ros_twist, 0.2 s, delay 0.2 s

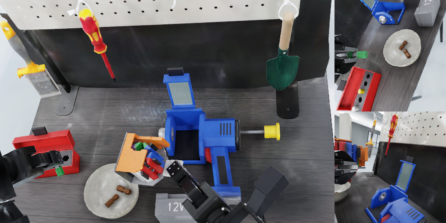R 430 -49 165, 72 67 -17, 1 -27 -96, 7. L 434 203 180, 53 -17 -83, -28 89 -36, 13. Camera 154 -200 856, 49 23 -84, 12 -97 -19

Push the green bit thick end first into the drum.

right_twist: {linear: {x: 0.000, y: 0.000, z: 0.000}, angular: {x: 0.00, y: 0.00, z: 0.00}}
right_gripper: {position: 0.000}
left_twist: {linear: {x: 0.008, y: -0.076, z: 0.075}, angular: {x: -0.04, y: -0.65, z: -0.29}}
left_gripper: {position: 0.000}
